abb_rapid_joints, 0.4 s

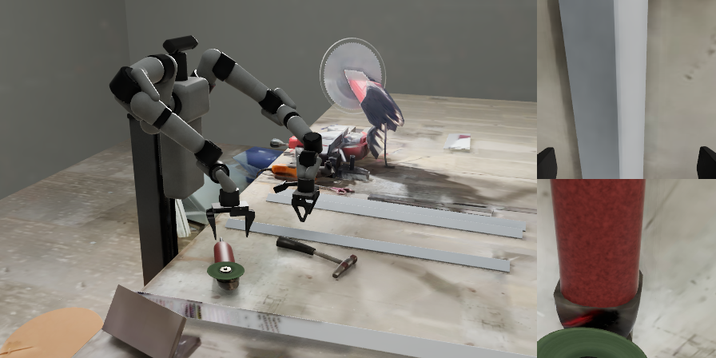R joints -78 77 -101 -108 -23 0 -49, 314 -343 127, 7 -13 -99, 86 51 -1, 89. L joints -54 12 -65 -68 -46 -42 -69, 453 -30 79, 1 -1 -100, 2 100 -1, 66. Camera 891 -1666 824, -31 89 -34, 94 33 0
T_ROB_R: MoveAbsJ [-78.2,77.3,-100.7,-108.1,-22.7,0.2,-49.4], vmax, fine, tool0;
T_ROB_R: g_MoveTo 88.8;
T_ROB_L: MoveAbsJ [-54.1,12.0,-64.5,-68.4,-46.5,-41.9,-68.7], vmax, fine, tool0;
T_ROB_L: g_MoveTo 66.0;

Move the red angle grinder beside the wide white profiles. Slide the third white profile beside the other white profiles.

T_ROB_R: MoveAbsJ [-75.6,78.9,-101.9,-108.2,-22.5,2.5,-46.9], vmax, fine, tool0;
T_ROB_R: g_MoveTo 89.5;
T_ROB_L: MoveAbsJ [-51.8,8.4,-64.4,-65.3,-49.2,-40.6,-68.4], vmax, fine, tool0;
T_ROB_L: g_MoveTo 67.2;
